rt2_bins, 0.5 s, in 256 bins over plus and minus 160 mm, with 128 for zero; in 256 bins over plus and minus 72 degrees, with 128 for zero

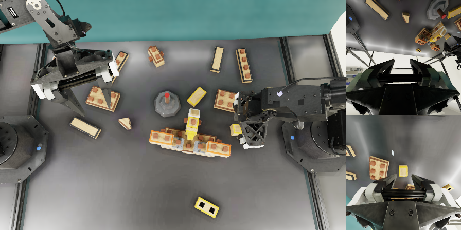R 36 -221 53, -1 1 -100, -100 -4 1, 50. L 48 151 251, -49 -17 -85, 29 -96 2, 50. Camera -120 -7 704, 29 -2 -96, -3 -100 1

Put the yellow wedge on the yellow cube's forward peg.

0 130 127 108 127 127 128 43 128 128 128 128 128 128 43
